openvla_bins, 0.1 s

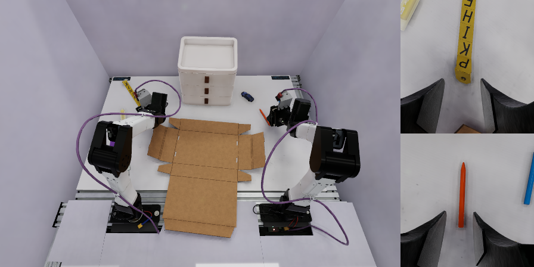R 356 -85 963, -28 -42 86, 94 -29 16, 35. L -254 -88 970, -51 -26 82, 77 -56 31, 48. Camera 853, -2 -51 -86

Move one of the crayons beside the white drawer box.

127 127 134 128 128 128 88 126 129 134 128 128 128 150
